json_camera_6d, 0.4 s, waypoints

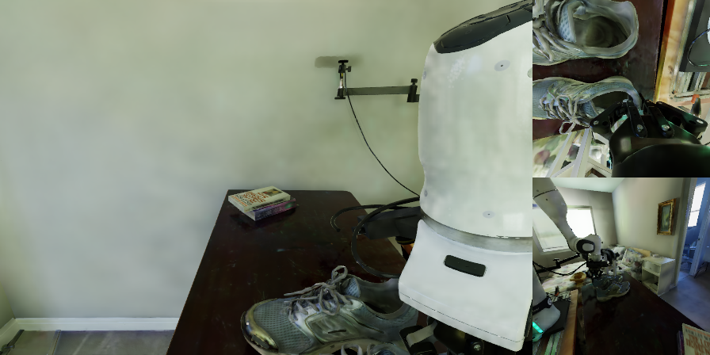R 216 221 266, 21 92 32, 98 -18 -12, 19. Camera 384, 1 -94 -33
{"arm": {"position": [0.216, 0.221, 0.266], "rotation": [0.056, -0.338, 0.939, 0.976, -0.178, -0.123], "gripper": 0.019}}

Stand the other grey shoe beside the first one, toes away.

{"arm": {"position": [0.208, 0.225, 0.260], "rotation": [0.057, -0.329, 0.942, 0.978, -0.172, -0.119], "gripper": 0.000}}
